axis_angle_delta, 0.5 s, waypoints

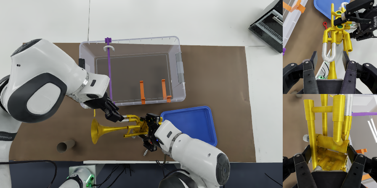R 393 -3 282, 20 57 -80, 98 -8 18, 77. L 449 90 356, -42 -45 -79, -64 -47 61, 55. Camera 460 4 891, 13 -1 -99, 1 -100 1

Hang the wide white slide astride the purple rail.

right position: 0.0 0.0 0.0; gripper: 3.6
left position: -1.5 -1.5 -2.7; rotation: -0.73 0.16 0.66 3.9; gripper: 5.4
